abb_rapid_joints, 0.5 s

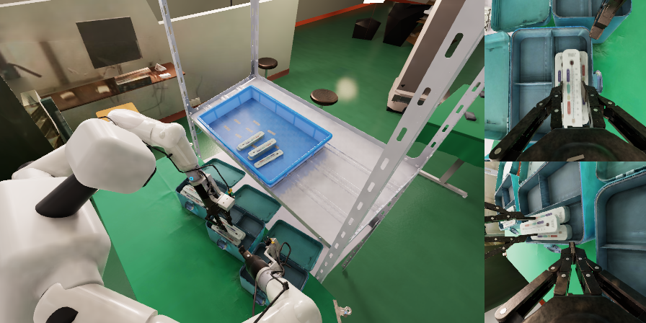R joints 105 -33 -82 48 -44 -79 67, 425 -209 142, 18 69 -70, 12 -73 -68, 0. L joints -126 80 88 -76 83 66 -80, 442 -98 153, 13 -46 -88, -96 -27 0, 30. Camera 178 -517 1047, 44 54 -72, 77 -64 0
T_ROB_R: MoveAbsJ [105.4,-32.6,-82.2,48.0,-43.7,-79.1,66.9], vmax, fine, tool0;
T_ROB_R: g_MoveTo 0.0;
T_ROB_L: MoveAbsJ [-125.7,79.7,88.0,-75.9,83.2,66.1,-79.8], vmax, fine, tool0;
T_ROB_L: g_MoveTo 30.2;

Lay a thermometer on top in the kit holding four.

T_ROB_R: MoveAbsJ [105.2,-32.8,-82.4,48.0,-44.0,-78.7,67.0], vmax, fine, tool0;
T_ROB_L: MoveAbsJ [-124.4,79.7,88.3,-75.8,84.1,65.1,-79.0], vmax, fine, tool0;
T_ROB_L: g_MoveTo 43.7;
